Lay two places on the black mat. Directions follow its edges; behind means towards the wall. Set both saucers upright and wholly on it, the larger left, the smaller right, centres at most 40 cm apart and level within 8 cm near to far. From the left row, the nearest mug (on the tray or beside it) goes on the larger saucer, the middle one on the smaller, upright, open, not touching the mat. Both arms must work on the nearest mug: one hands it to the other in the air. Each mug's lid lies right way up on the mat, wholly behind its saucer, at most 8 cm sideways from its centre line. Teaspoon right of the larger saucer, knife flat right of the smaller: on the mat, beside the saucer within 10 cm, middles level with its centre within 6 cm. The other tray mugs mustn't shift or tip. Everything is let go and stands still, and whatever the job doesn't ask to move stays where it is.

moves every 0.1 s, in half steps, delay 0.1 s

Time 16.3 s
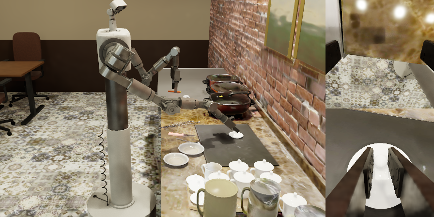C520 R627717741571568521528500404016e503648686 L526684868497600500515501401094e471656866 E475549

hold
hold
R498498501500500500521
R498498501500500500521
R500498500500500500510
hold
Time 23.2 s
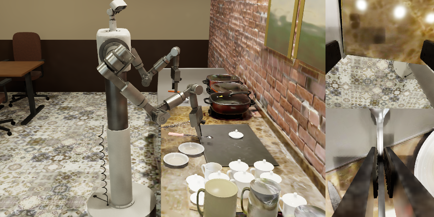C520 R564717717519598494471500404006e489662677 L526684867497600500515501401094e471656866 E475549

R600492477500464500495
R590496480502468499495
R580502483500470500495
R565514487500484500495
R549522490
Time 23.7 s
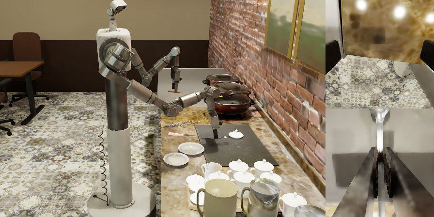C520 R588717712520598501503500400006e506651671 L526684867497600500515501401094e471656866 E475549

R526528495
R508532500
R502524501
R500518500
R500510500
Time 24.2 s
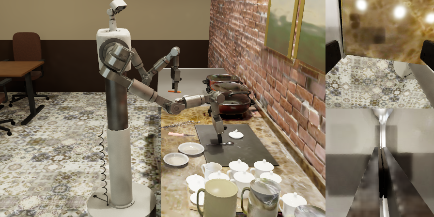C520 R593724710520598501503500400000e509648671 L526684867497600500515501401094e471656866 E475549

hold
hold
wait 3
R500486500500500500523
R500474500500500500523
R487462483500500500509
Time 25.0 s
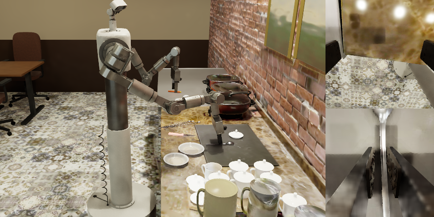C520 R593724710520598501503500400013e509648671 L526684867497600500515501401094e471656866 E475549

R471454467
R447462441521494508500
R428472419540488515500
R421480400545488518500
R415482402547486518500
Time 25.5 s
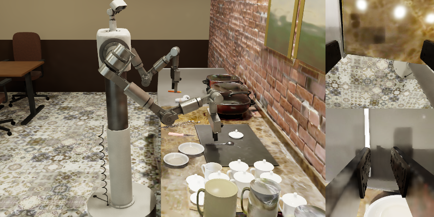C520 R583713701514598517509516402023e503657657 L526684868497600500515501401094e471656867 E475549

R415480402547486518500
R415482402547488520500
R423482408542488517500
R429482414538488516500
R451486439529494512500
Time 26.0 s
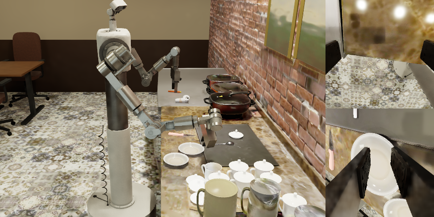C520 R560708675493581558516558420023e491662629 L526684868497600500515501401094e471656867 E475549

R470490461519496507500
R484496482509498503500
R496500495
hold
hold
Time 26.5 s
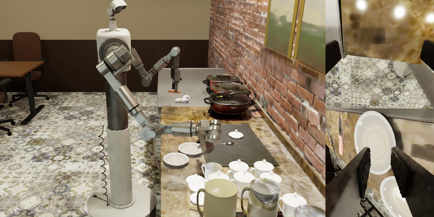C520 R552706665486571569514571431023e488661621 L526684867497600500515501401094e471656866 E475549

hold
R493510504
R483522507
R480542516
R480556525
R486552525
R492548523
